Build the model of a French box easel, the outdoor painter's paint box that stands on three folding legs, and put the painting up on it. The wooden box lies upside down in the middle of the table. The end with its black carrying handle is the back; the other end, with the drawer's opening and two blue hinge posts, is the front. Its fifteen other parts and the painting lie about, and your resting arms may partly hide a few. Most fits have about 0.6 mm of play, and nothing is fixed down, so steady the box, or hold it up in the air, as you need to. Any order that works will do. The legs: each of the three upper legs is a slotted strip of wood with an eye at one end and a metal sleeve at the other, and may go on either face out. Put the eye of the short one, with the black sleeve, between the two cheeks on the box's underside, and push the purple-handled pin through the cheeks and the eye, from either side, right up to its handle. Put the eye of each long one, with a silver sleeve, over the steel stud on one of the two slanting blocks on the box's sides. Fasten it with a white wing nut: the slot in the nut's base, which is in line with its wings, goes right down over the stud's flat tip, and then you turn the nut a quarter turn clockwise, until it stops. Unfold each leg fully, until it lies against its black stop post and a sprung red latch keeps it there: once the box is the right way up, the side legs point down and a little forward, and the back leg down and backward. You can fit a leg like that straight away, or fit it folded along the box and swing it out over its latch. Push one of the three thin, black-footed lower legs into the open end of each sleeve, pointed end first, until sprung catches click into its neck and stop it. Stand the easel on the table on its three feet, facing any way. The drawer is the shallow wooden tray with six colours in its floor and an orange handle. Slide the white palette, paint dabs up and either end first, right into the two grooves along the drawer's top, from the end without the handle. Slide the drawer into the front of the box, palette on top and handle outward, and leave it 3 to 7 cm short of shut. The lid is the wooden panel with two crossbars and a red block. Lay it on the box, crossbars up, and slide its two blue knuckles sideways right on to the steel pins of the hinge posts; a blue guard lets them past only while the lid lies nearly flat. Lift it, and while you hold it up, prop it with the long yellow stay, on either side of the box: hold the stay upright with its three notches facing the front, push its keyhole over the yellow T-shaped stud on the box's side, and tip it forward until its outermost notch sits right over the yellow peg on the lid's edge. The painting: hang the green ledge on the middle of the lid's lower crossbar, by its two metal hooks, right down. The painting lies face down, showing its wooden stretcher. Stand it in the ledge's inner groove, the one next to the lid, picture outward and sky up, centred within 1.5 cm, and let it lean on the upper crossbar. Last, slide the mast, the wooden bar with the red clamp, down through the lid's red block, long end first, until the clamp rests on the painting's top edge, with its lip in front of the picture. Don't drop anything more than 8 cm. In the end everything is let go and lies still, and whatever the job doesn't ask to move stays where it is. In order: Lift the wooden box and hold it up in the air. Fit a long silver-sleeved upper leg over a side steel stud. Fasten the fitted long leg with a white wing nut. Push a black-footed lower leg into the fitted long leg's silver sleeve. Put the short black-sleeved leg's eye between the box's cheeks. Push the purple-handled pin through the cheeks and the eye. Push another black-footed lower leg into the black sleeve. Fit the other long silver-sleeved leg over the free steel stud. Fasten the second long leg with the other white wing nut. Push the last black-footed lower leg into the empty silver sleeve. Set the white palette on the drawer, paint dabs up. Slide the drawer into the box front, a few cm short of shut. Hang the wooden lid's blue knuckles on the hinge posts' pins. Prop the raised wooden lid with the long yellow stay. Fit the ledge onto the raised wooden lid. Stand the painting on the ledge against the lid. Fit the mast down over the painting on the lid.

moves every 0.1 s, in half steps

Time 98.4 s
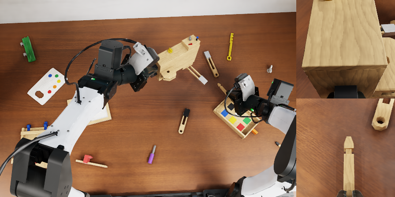C568 R574713337449561561580507560006 L506676341573553544552501414014

R461440489535472505495
R466442499532476504495
R470446502528480504495
R472448506524484502495
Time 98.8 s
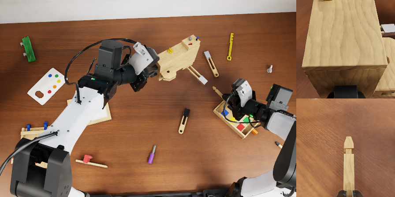C568 R569710333442554561574504568006 L506676341573553544552501414014

R477452508522486502495
R479454510522486500495
R479456510522486500495
R477456510522486500495
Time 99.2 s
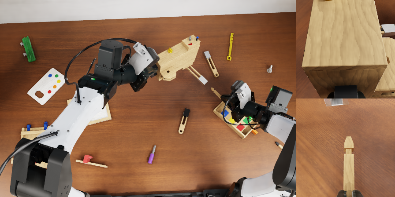C568 R567708331439551560571502570006 L506676341573553544552501414014

R477456510520488500495
R481458511518488501495
R485460515518490501495
R489462517516492501495
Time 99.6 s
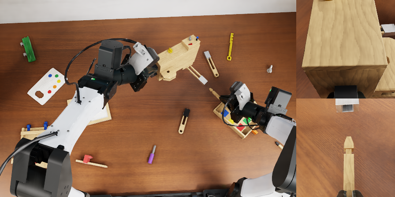C568 R566707331437549560570501572006 L506676341573553544552501414014

R489464517516494499495
R491466517514494499495
R491466517514494499495
R493470517512494499495
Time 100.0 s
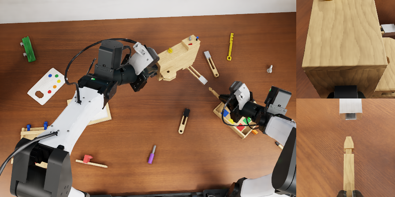C568 R564706331436548560568499573006 L506676341573553544552501414014

R497476516510496499495
R501480514508498499495
R503486512
R503492508
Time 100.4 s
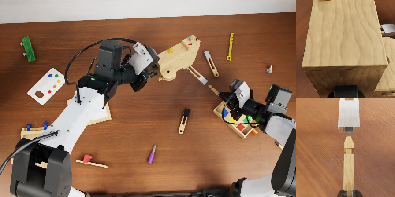C568 R564703332435545561567497574006 L506676341573553544552501414014

R502496504
hold
hold
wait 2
R496504502
